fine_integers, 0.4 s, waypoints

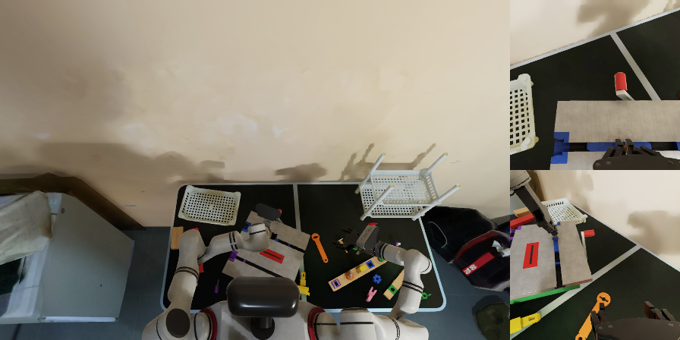R 344 -337 151, 47 52 -71, 78 -63 6, 63. L 371 -34 115, 32 -13 -94, -40 -92 -1, 8. Camera -12 21 1329, 50 0 -87, 0 -100 0
34360,-33664,15119,-23966,-11847,-10216,6280,37100,-3401,11547,29666,-6188,5252,780

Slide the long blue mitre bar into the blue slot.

34315,-33705,15075,-23942,-11915,-10239,6280,36732,-4799,11642,29637,-6157,5157,0
